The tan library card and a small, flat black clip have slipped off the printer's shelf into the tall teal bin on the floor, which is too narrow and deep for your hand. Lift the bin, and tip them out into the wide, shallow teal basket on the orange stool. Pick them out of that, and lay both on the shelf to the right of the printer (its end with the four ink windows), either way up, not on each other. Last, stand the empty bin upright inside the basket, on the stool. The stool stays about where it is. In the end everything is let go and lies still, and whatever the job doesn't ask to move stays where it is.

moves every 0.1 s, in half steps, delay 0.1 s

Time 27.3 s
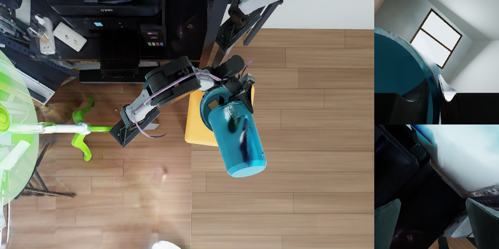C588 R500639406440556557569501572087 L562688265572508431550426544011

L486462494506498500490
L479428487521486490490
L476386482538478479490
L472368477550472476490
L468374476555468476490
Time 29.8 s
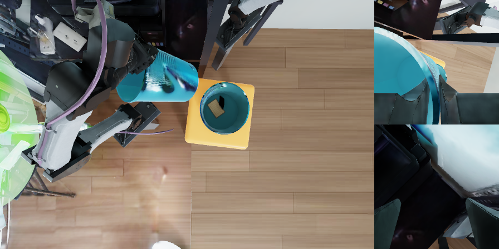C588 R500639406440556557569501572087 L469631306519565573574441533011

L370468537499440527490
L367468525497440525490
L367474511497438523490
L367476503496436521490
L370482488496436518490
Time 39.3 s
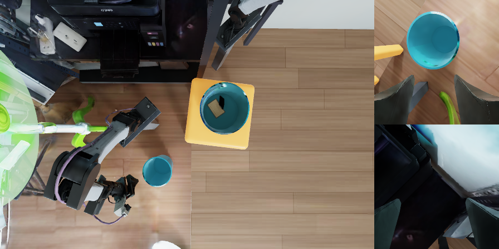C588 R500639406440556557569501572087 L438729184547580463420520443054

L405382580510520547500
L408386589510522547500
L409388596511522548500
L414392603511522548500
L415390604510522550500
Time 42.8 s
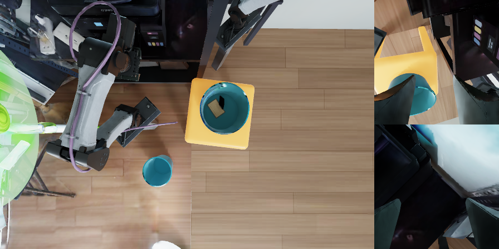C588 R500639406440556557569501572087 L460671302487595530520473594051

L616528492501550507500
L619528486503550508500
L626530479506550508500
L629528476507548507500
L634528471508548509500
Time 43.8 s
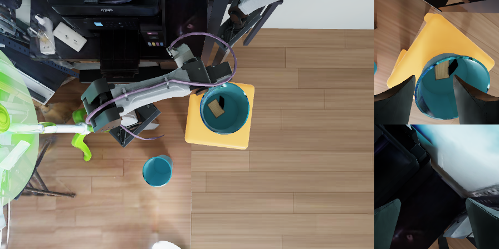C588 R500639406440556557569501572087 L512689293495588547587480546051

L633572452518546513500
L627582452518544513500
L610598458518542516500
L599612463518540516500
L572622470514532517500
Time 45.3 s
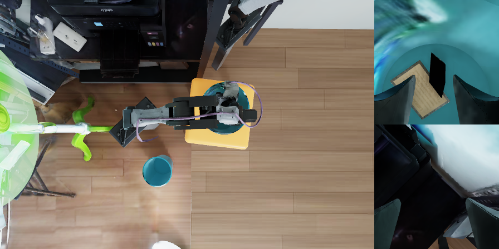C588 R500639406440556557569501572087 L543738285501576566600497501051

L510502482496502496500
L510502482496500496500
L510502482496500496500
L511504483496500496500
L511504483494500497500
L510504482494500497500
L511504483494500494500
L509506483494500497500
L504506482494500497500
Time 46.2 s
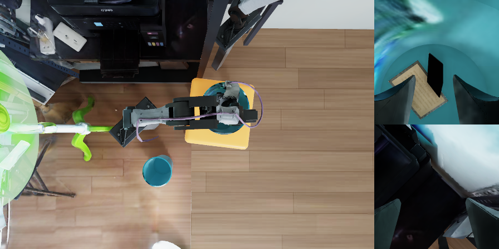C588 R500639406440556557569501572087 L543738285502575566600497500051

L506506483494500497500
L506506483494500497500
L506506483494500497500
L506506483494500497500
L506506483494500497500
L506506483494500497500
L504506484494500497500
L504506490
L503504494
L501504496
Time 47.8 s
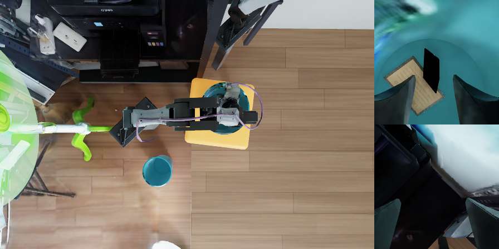C588 R500639406440556557569501572087 L545739284504576565600495500051

L484526501497504506500
L480526500499504507500
L480528500499502507500
L480528500499502507500
L482526501497500506500
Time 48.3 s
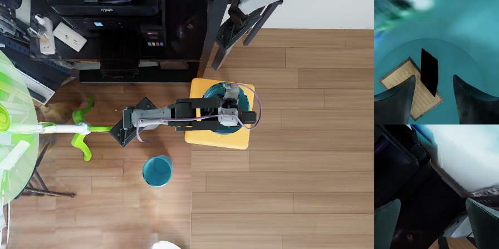C588 R500639406440556557569501572087 L545743284505576565600494499051

L483522500497500506500
L483522500
L484526501
L487522501
L486524500
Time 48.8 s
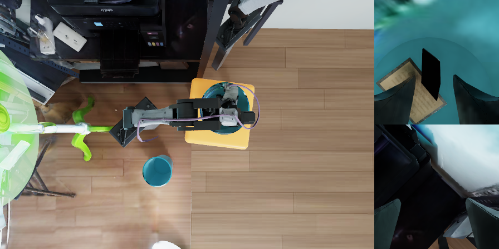C588 R500639406440556557569501572087 L544745283505576565600495498051

L500500500500500500500
hold
L500498500
hold
L500500500500500500494
L500500500500500500494
L500500500500500500488
L500500500500500500488
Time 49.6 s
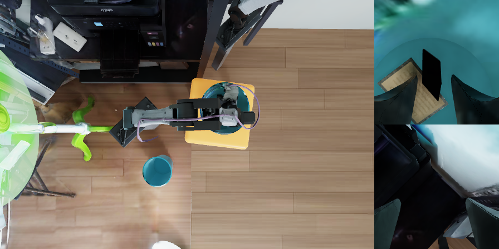C588 R500639406440556557569501572087 L544745284505576565600495498042

L500500500500500500488
L500500500499500499488
L500500500499500499488
L500500500500500500488
L499500499500500500488
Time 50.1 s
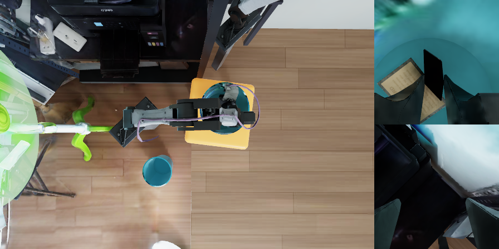C588 R500639406440556557569501572087 L544745284505576565600495498025

L500500500500500500494
L499500499500500500494
L499500499500500500494
L500500500500500500504
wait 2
L503468480500500497500
L506436463500500494500
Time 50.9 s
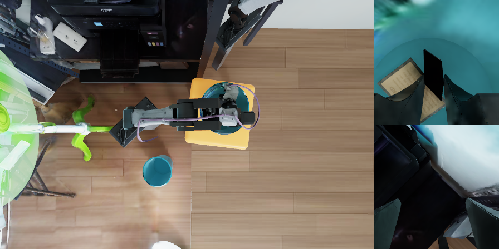C588 R500639406440556557569501572087 L544745283505576565600496498025

L510398448499502490500
L523360443497502483500
L526336460494500477500
L518336476493498476500
L500346500490498479500
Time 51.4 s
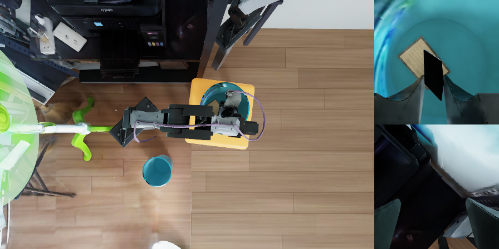C588 R500639406440556557569501572087 L542725274506577564600497494025

L480354517490498482500
L452370534489498489500
L425386552490496496500
L412400562490498499500
L409404562490500499500
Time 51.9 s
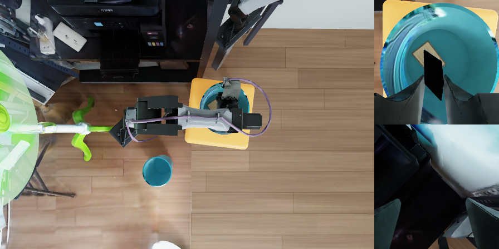C588 R500639406440556557569501572087 L535700280511579560599488498025

L404408565490500499500
L401414565490502499500
L397424569493502499500
L397430569493504499500
L397440572494504500500
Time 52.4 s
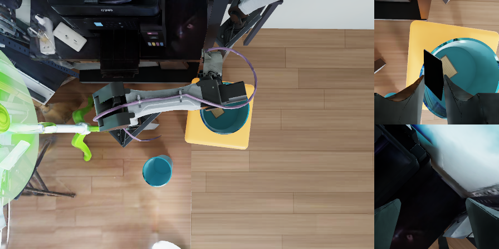C588 R500639406440556557569501572087 L517683296512581558599483503025

L397444575496506501500
L402452580497508500500
L409458585499510501500
L425468595501512501500
L440474602501514501500
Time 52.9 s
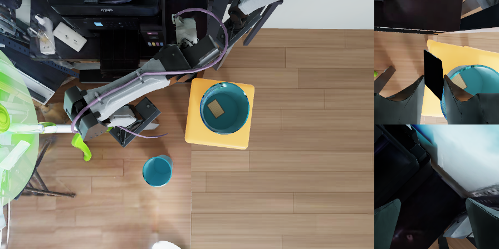C588 R500639406440556557569501572087 L498673316510581558598482508025

L460480610504518501500
L477484619506520500500
L494502622506522503500
L504518620504522504500
L517532616504522507500
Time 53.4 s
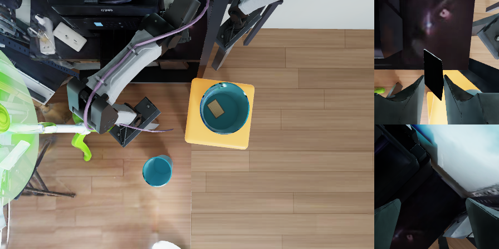C588 R500639406440556557569501572087 L492674342511579561599483503025

L524540615504520507500
L525550610504518507500
L525558608506514508500
L518564603506512508500
L513568603507510507500
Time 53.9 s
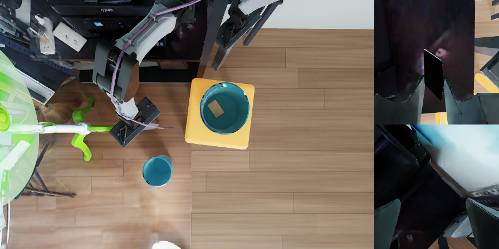C588 R500639406440556557569501572087 L498689365511578561599490495025

L498568598507508507500
L490566595506506506500
L487558578503506503500
L489552565503506500500
L494538545503506500500
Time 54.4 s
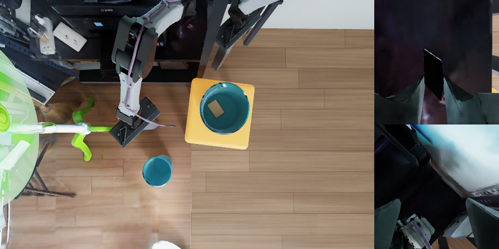C588 R500639406440556557569501572087 L497706381508578562600495493025

L500530534501506499500
L503510523503506497500
L503496520504504496500
L499496513
L499496513
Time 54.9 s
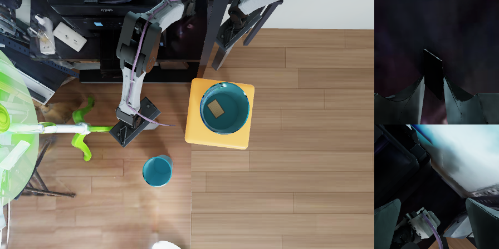C588 R500639406440556557569501572087 L497711384508578562600496491025

L497496511
L497496511
L497496511
L497496511
L497496511
L497496508
L499496507
L503496506
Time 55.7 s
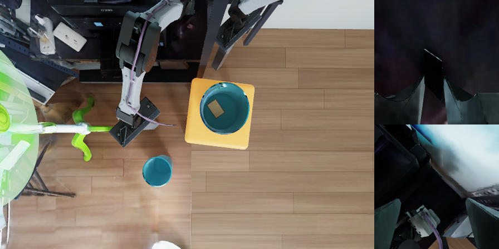C588 R500639406440556557569501572087 L496711385509578562599495491025

L503496506
L501496504
L503496503
L501496504
L501494504
L501496504
L501494504
L501496504
L501494504
L501494504
L501496504
L501496504
L501494504
L501494504501500499522
L501496504501500499522
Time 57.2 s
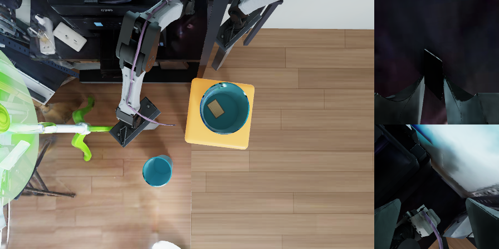C588 R500639406440556557569501572087 L497711385510578562599495490031

L501496504501500499515
L501496504
L500496503
L500496503
L500470486501502501500
L501444470503504506500
L510402453508516509500
L517358443517528509500
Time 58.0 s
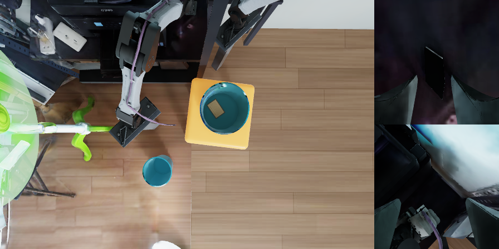C588 R500639406440556557569501572087 L496709383509579561599497489046

L528330438524544507500
L530330434524554507500
L510352425518560507500
L496374419514564509500
L475388407513568507500
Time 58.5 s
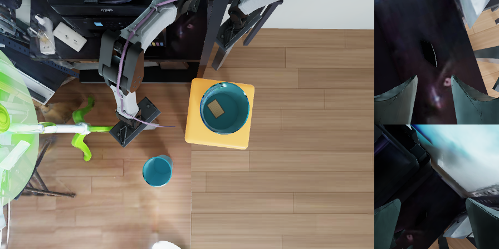C588 R500639406440556557569501572087 L500678374526570567591504460046

L461392398513570504500
L446412384511570503500
L449430373511572500500
L468464357507576501500
L480484350506578503500
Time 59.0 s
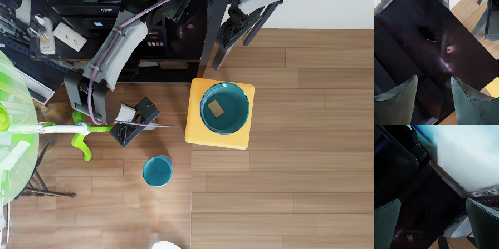C588 R500639406440556557569501572087 L489661354549567556569509428046

L503506350504578504500
L519516354504576504500
L538530366503574506509
L555540371500574508509
L570550380497572511512
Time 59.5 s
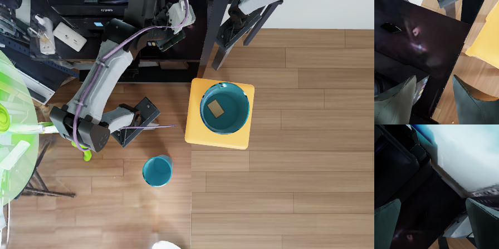C588 R500639406440556557569501572087 L493664330565570529530512405054

L572556386494568514507
L577562393494566517510
L575572397491564520507
L575584397490560524511
L574584398491558525507
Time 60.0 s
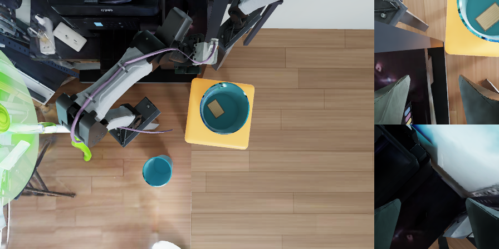C588 R500639406440556557569501572087 L513676311563578498484510402070

L574584401494556525510
L575578411500554523507
L578570420504552518507
L581568422506550517500
L575576422507548516500
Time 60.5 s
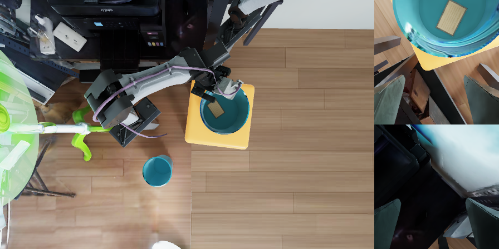C588 R500639406440556557569501572087 L531695291542587473447499415082

L571582424506546514500
L561590428506544514500
L557596432507542513500
L538604448508538511500
L523610463507532510500
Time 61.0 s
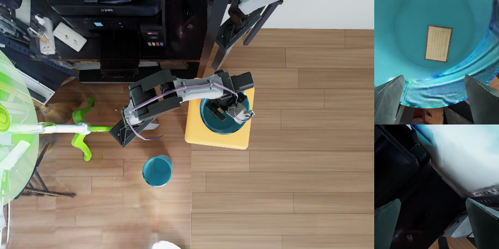C588 R500639406440556557569501572087 L545717276523591466425494434082

L501602484506522508500
L492590497503514506500
L486568497503508503500
L477558494501506504500
L470540490500504508500
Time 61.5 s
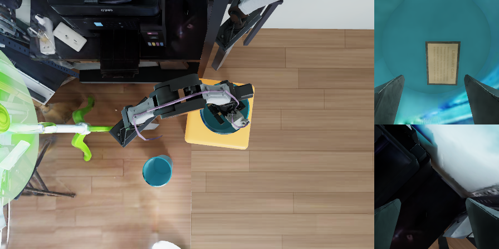C588 R500639406440556557569501572087 L548734275519592466419495441082

L472524489499502510500
L476512490499502507500
L479508490
L479508490499502504500
L477508489499502504500
L477508489499502507500
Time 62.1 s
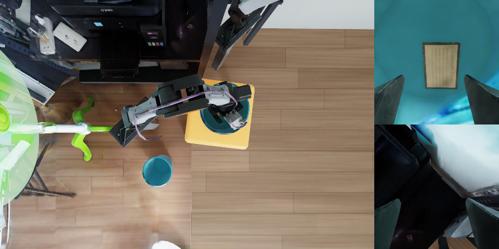C588 R500639406440556557569501572087 L547737275518592466419494442082

L477506489499502507500
L479506490499502507500
L480506489497502506500
L480506489499502507500
L479506490499502507500
L480506489497502506500
L480506489499502507500
L479506490499500507500
L479506490499500507500
L480506489499500507500
L479506490499502507500
L479506490499502507500
L480506489497502506500
L480506489499500507500
L479506490499500507500
L480506489499500507500
L479506490499502507500
L479506490499502507500
L475510489499500507500
L472516489497500508500
L467520487496500510500
L467522487497500511500
L467524487496500510500
L469524489496500510500
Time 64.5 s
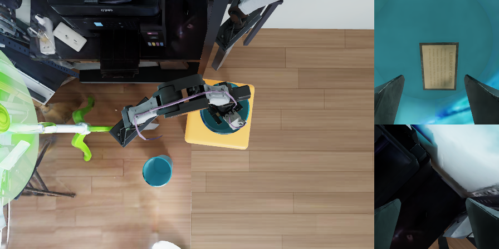C588 R500639406440556557569501572087 L546738275516593466419493442082

L469526489496500510500
L470526490496498507500
L473526490497498506500
L473524490496500507500
L473524490497500508500
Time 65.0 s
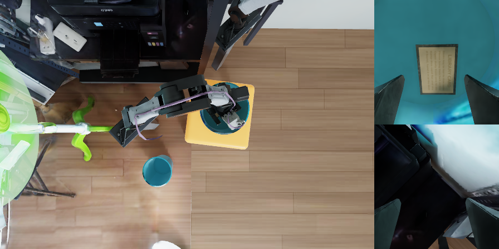C588 R500639406440556557569501572087 L545742275516593466419492442082

L475522491496500507500
L477520491497498506500
L479522490497498506500
L476520490496498507500
L472522489496500510500
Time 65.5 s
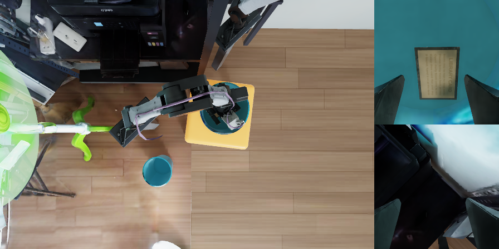C588 R500639406440556557569501572087 L545745275516593466419492442082

L473522490497500508500
L476518490496500507500
L476516490496500507500
L473518490496500507500
L472520489497498508500
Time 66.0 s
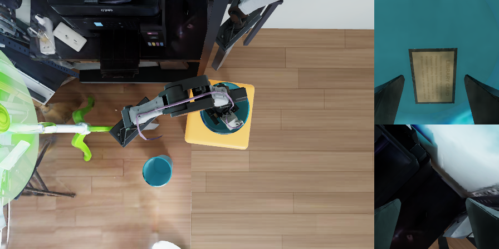C588 R500639406440556557569501572087 L544747274514593466419491442082

L500500500500500500500
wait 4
L493506499
L492512497499500504500
L486516497
L482520496499500507500
L477526494497500508500
L476528493499500510500
L476528493499500510495
L476528493499500510495
L475528494499500510492
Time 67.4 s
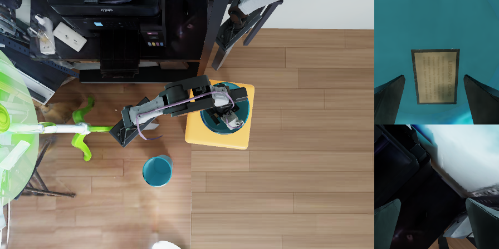C588 R500639406440556557569501572087 L545747275515593466419492442078

L472528491497500511492
L469528491497500511492
L467528490497500511492
L466528489496500513492
L465528487496500513492
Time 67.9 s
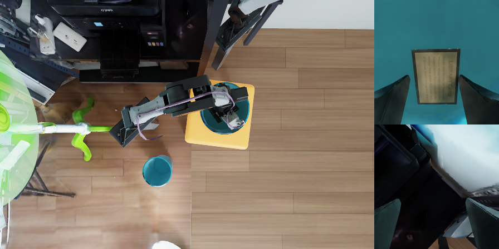C588 R500639406440556557569501572087 L546747275516593467419493442064

L463526486496500513492
L462526484494500514492
L462526484494498514492
L463526486496498513495
L463526486496498513495
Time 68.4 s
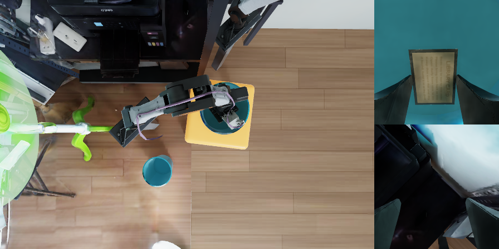C588 R500639406440556557569501572087 L547747276516593467418494443059

L462526484494498514506
L462526484494498514500
L462526484496498513500
L462526484496498513500
L460526486494498514500
L460526486494498514500
L462526484496498513500
L462526484494498514500
L489476486499500504500
L518426487501500496500
L523382483501498493500
L540340483503494486500
L541316487503488480500
